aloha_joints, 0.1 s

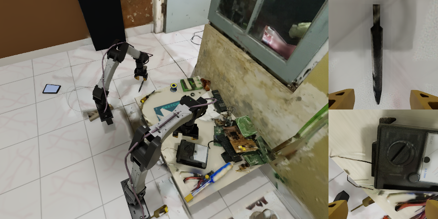R joints 20 109 103 -85 0 -34, 329 -189 164, -2 0 -100, 82 -58 -1, 63. L joints 34 143 97 -44 0 -18, 365 561 -99, 0 0 -100, 79 -61 0, 46. Camera 55 -517 938, 26 54 -80, 90 -44 0
[0.601, 2.501, 1.687, -0.763, 0.008, -0.314, 0.49, 0.353, 1.898, 1.792, -1.483, 0.003, -0.602, 0.67]

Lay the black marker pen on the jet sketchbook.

[0.607, 2.579, 1.648, -0.671, 0.012, -0.300, 0.45, 0.353, 1.898, 1.792, -1.483, 0.003, -0.602, 0.69]
